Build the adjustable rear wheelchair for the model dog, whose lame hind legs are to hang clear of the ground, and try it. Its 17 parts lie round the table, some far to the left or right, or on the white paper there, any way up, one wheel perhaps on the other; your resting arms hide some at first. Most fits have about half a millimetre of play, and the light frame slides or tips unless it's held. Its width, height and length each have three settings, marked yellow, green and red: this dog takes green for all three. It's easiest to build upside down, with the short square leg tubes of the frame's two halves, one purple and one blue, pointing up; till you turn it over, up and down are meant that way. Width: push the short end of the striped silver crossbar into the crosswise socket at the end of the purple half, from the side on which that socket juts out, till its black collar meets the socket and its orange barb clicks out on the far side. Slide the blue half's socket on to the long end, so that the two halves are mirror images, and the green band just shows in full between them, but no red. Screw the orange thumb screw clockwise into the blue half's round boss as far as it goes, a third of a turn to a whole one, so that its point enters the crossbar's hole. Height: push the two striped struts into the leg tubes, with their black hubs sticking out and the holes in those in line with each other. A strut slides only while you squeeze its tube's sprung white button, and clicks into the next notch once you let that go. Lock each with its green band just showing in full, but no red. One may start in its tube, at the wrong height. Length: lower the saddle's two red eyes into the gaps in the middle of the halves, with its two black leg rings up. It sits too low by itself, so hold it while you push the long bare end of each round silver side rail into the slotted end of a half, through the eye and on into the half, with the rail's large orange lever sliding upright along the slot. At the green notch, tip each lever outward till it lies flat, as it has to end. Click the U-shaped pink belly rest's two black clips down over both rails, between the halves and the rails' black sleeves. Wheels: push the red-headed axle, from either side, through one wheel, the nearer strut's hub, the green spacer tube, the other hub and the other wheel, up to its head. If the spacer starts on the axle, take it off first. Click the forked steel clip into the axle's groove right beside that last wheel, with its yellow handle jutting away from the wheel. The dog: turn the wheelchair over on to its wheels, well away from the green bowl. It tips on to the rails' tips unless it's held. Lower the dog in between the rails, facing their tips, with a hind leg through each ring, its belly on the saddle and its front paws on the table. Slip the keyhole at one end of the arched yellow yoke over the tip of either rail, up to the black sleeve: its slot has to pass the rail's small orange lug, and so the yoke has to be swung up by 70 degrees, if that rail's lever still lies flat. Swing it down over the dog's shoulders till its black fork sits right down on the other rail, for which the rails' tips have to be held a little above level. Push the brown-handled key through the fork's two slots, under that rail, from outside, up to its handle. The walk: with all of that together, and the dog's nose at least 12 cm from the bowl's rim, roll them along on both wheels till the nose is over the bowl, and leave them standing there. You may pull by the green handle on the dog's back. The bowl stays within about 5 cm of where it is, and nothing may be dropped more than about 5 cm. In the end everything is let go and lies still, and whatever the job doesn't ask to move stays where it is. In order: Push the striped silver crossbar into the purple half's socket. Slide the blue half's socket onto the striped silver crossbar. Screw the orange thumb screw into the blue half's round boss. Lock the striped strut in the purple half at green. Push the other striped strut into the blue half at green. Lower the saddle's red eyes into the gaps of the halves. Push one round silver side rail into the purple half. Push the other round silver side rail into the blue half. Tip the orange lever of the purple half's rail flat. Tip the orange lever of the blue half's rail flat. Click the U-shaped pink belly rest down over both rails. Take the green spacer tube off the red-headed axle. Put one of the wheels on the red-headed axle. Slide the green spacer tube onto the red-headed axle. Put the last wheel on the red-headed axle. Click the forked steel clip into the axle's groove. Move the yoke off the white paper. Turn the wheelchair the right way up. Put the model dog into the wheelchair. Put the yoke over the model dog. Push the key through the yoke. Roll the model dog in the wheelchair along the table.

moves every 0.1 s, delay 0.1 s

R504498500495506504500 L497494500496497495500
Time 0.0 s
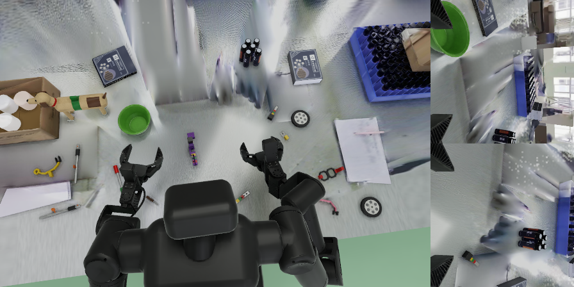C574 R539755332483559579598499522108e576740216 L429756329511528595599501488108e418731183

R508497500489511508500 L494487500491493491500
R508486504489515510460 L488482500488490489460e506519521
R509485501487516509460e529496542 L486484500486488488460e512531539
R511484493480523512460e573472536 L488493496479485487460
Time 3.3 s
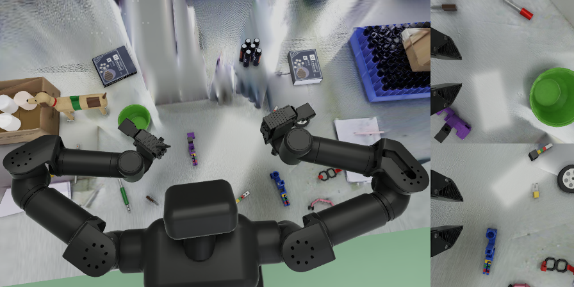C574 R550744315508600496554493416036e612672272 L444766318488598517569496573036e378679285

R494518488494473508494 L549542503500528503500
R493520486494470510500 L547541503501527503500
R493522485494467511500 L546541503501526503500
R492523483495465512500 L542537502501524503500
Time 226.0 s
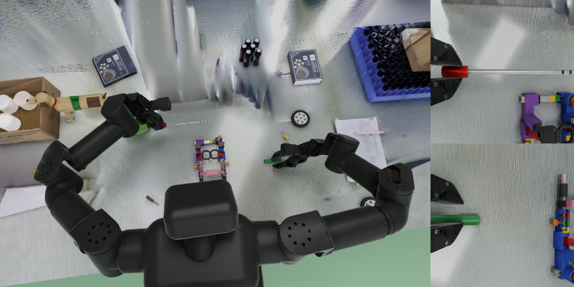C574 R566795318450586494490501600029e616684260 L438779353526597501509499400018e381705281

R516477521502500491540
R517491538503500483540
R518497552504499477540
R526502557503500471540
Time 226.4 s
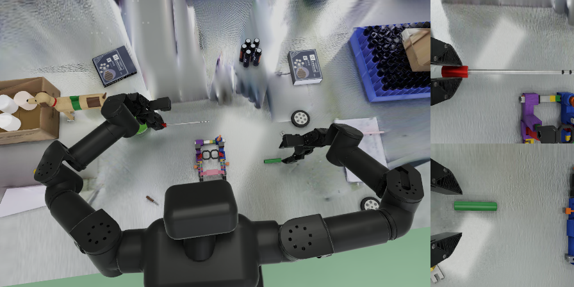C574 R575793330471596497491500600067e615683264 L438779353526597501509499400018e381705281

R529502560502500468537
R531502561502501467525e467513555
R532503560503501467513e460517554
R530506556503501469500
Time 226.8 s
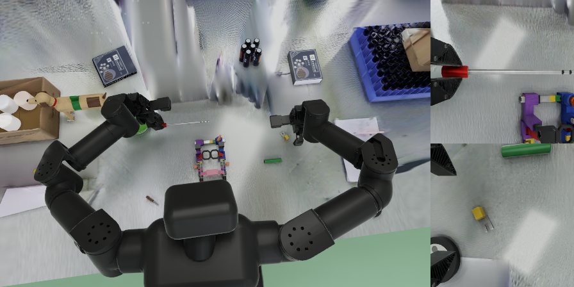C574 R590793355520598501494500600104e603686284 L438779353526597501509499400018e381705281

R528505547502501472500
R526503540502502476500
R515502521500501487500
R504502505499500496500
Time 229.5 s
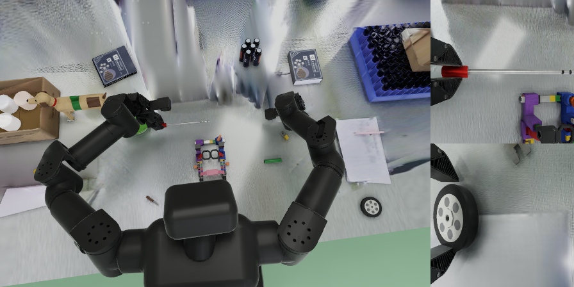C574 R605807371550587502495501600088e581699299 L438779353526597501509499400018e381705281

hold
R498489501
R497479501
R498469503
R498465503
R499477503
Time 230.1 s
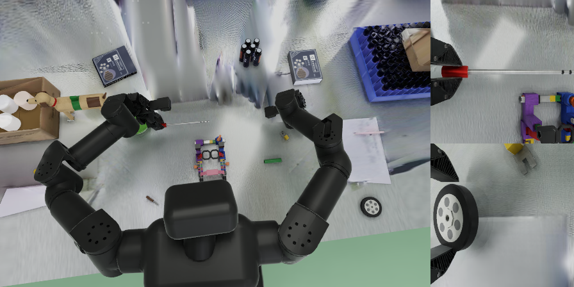C574 R603797370550587501495502600088e585695299 L438779353526597501509499400018e381705281

R501491503
R502498500
hold
hold
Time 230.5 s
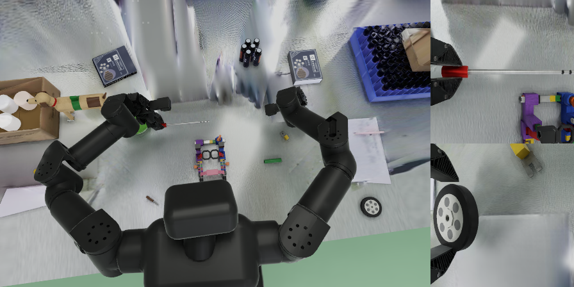C574 R603795371549587502495501600088e588691298 L438779353526597501509499400018e380704279

R501499501
R501499501
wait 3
R496479500501500505490 L488501486
R490460499501500510490 L475503473
R486450500501500513490 L466505464
R482450499500500513490 L466505460
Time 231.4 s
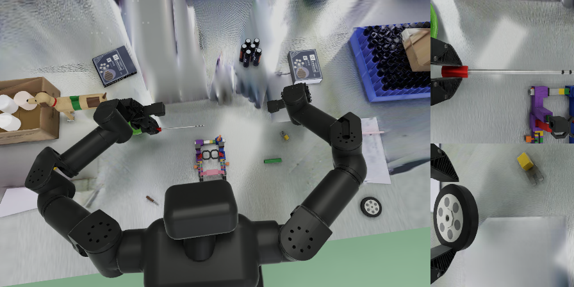C574 R599781369537593501495501600088e595683293 L428780343526596502509499400018e372701269

R473453495500500515490 L464505458
R464455493500499516490 L464506458
R453460488500498517490 L466506462
R445464486500499518490 L470505465500501500490
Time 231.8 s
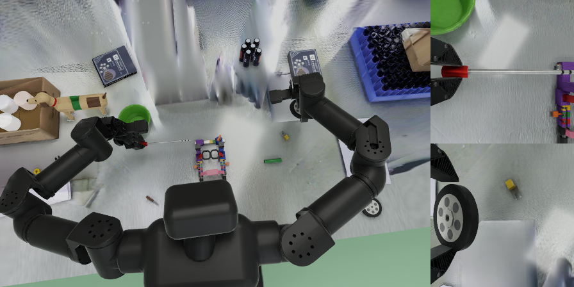C574 R583764364515599500494501600088e602676287 L413782327526596502509500400018e363695255

R440470483499499517490 L484503480
R439474483499499516490 L495502493
R436479481499499516490e504505495 L503500499
R436482481500499515490e502507497
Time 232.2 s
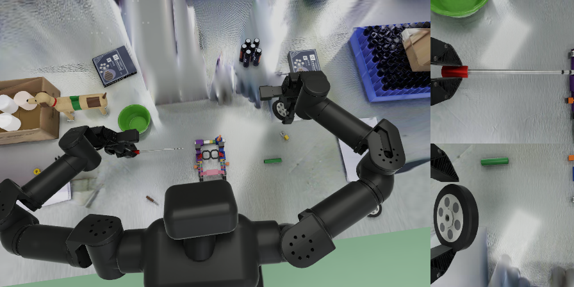C574 R557754357491600498494501600088e604675285 L410782324526596502508499400018e361692250

R434488477499499515490
R435489478499499515490
R434492479499499515490
R433494479499499515490
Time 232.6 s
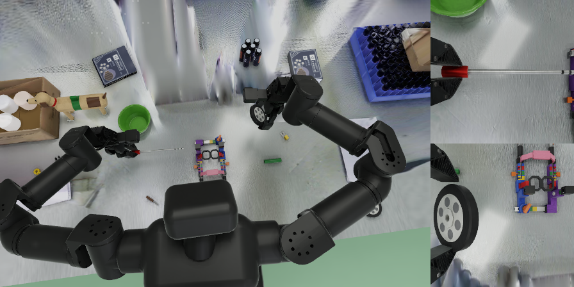C574 R530750349470595497494501600088e603678286 L411782323526596502508499400018e361692250

R433498477499499515490
R433500477499499515490
R434504475498499515490e489528509
R434507475498499516490e487534507
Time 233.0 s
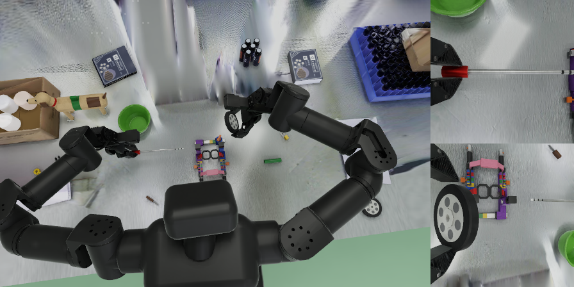C574 R507750342453588497494500600088e600684289 L411782323526596502508499400018e361692250

R435515474497499518490
R437520475497499518490
R446529478497500518490
R452534481497500518490
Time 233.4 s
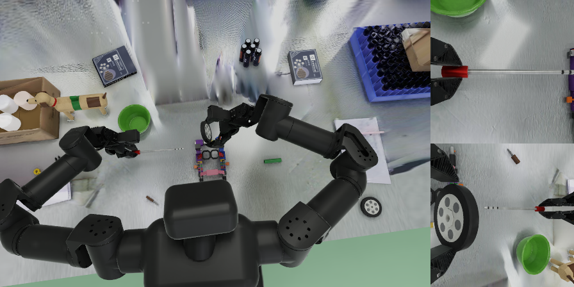C574 R481756333431572495493500600088e595698289 L411782323526596502508499400018e361692250

R467543486497501515490
R476547488498500514490
R483548491498500514490
R483546492499500514490e484541482
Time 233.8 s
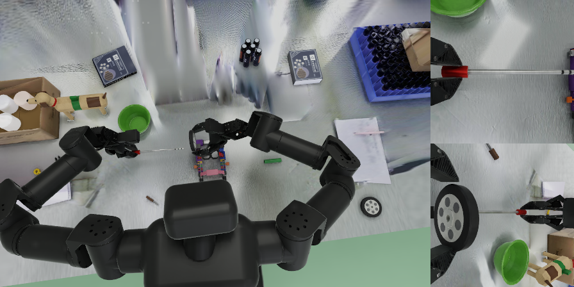C574 R469775330416553495493498600088e591713284 L411782323526596502508499400018e361692250

R491529493499500507490e488527488
R496511494497500502490
R498497501
R498498500
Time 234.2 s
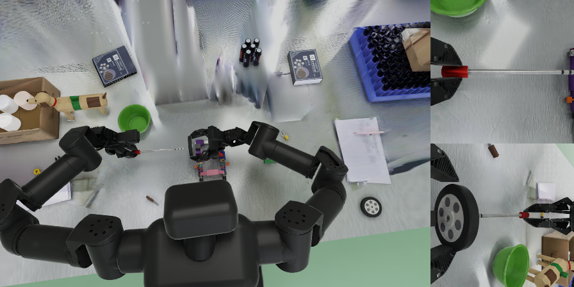C574 R468780329414550494493500600088e588719281 L411782323526596502508499400018e361692250

R498498499
R498498499
R498498499
R498498499
R498498499
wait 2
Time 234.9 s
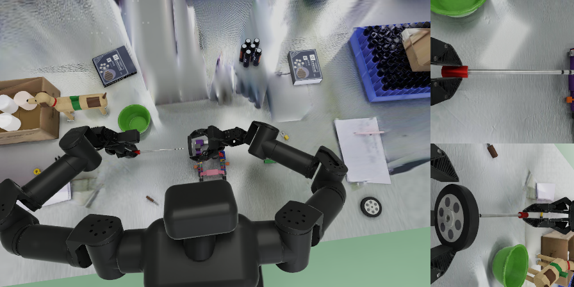C574 R468780329414550493492500600088e588719281 L411782323526596502508499400018e361692250

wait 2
R501505501 L503500500500499500490
R503509501 L506500499
R504511500 L508500499
R503507499 L505500500
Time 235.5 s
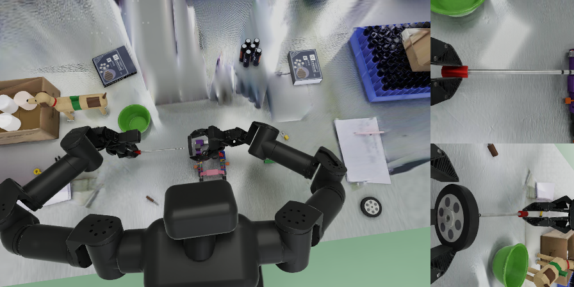C574 R468782329413550494493500600088e588720281 L412782323526596502509499400018e361692250

R502506499 L505500500501499500490
R503508499501499500490 L505500499
R503510498 L506500498
R503510499 L505500499
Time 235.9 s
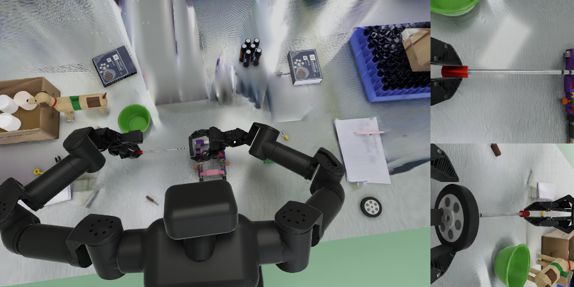C574 R469784329413549494492499600088e587721281 L414782323526596503510500401018e361693250

R502507499 L505499500
R502504499 L503499500
R501502498
R501502499
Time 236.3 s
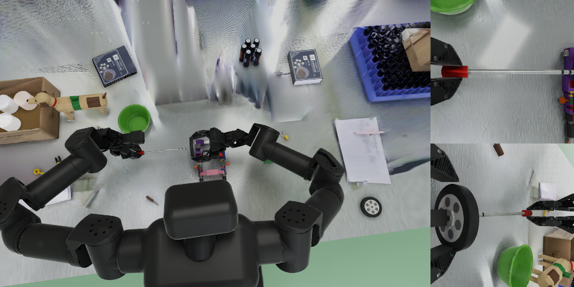C574 R469785329413549494492499600088e587721281 L415782323526596503510500400018e361693251

R501502499
R501502499
R501502499
R501502499
R501502499
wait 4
R501501501499500499490 L501501503
R501502501499501498490 L501501506499501500490
L500501504
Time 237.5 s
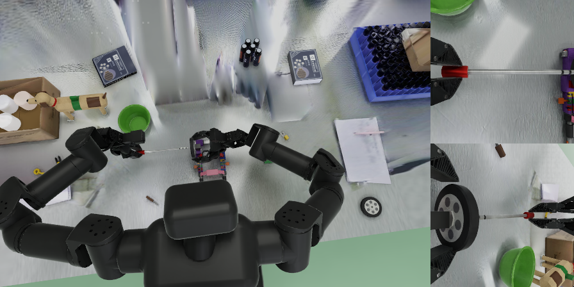C574 R470787329414551493492500600088e587721281 L416782324526596502509500400018e361693251

R499497501 L499500502
R500498502 L502501500
R500498502 L506501501
R500499503 L508501501
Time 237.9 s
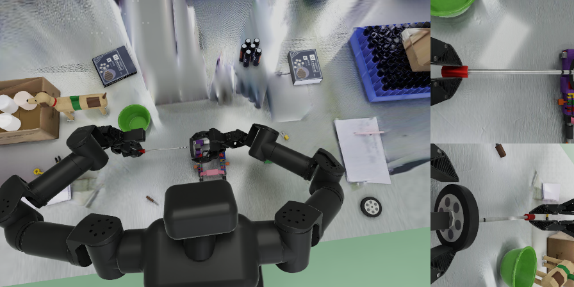C574 R469786328414551493492500600088e587721281 L417782324526596502509499400018e362694253

R500499502 L508500500
R500498502 L510500500
R499497501 L512500500
R497496500 L513499500
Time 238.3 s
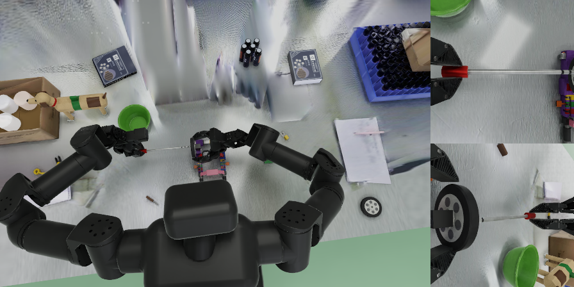C574 R470787329415552494493501600088e587721281 L418783325525597502511499401018e363696254

R496495499 L515499500
R495494499 L517499500
R494494498 L518498500500503498490
R492492497 L519498500500503498490
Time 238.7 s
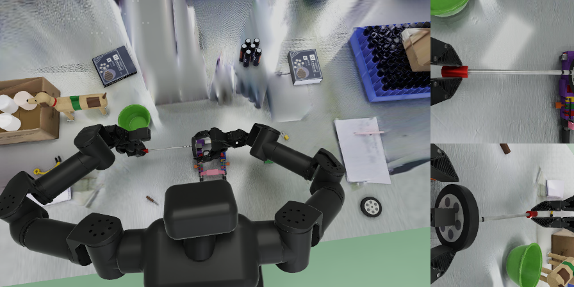C574 R472788330415553495494501600088e588721281 L419783325524597502512499401018e364697256

R492492496 L521498499500503497490
R491491495500498503490 L520497499501503497490
R489490495500498503490 L522497499501504497490
R489490494500498503490 L524497499501504497490
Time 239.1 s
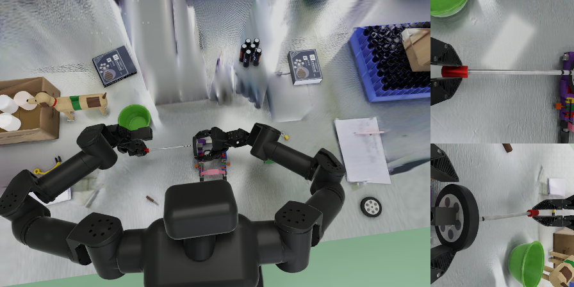C574 R473789331416554496495501600088e588721280 L421783326523597502513499401018e364698257

R488489493500498503490 L523497499500504497490
R487488492500498504490 L522496498500504496490
R485488492500497504490 L520496498501504496490
R485487491500497504490 L520496498501504496490
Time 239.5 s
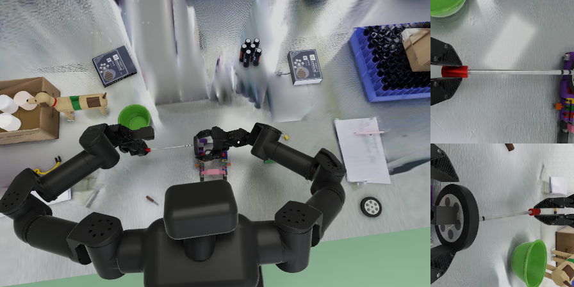C574 R474789332416554496496501600088e588720280 L422783326523597502513499401018e365698258

R485487490500497504490 L519497497500505496490
R484487490500497504490 L519497497500505496490
R484487490500497504490 L519497497500504496490
R484487490500497504490 L519497497500504496490
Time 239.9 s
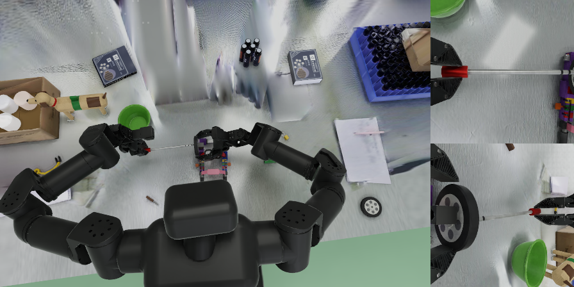C574 R474789332416554496496501600088e588720280 L422783326523597502513499401018e365698258

R484487490500497504490 L519497497500504497490
R484487490500497505490 L519497497500504497490
R484487490500497505490 L519497497501505496490
R484487490500497504490 L519497497501505496490
